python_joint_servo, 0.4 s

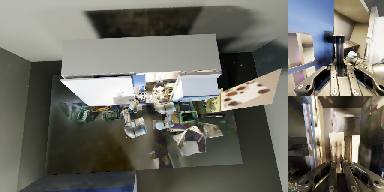R joints -76 -123 -113 -36 89 -80, 565 -226 169, 0 0 -100, 100 6 0, 14. L joints -71 -81 -145 17 37 11, 487 22 553, 76 -59 -27, -55 -80 22, 28. Camera 162 34 2226, 16 0 -99, 2 -100 0
right.servo_j([-1.334, -2.145, -1.965, -0.621, 1.553, -1.404])
right.gripper.move(0.014)
left.servo_j([-1.233, -1.418, -2.531, 0.290, 0.644, 0.191])
left.gripper.move(0.028)

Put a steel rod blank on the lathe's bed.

right.servo_j([-1.332, -2.251, -1.964, -0.517, 1.554, -1.402])
right.gripper.move(0.000)
left.gripper.move(0.027)
